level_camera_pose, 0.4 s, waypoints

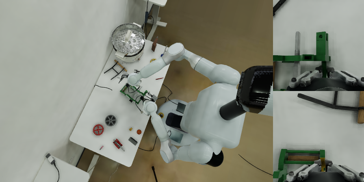R -80 1282 372, -21 96 17, 61 0 79, 10. L 48 1302 248, -17 88 43, 73 41 -55, 10. Camera 1336, 0 97 23, 100 0 0
R480821343479596517561500579010 L512826312483588543573541445010

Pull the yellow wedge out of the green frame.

R476820346478596517561500579000 L512826312483588543573541445000
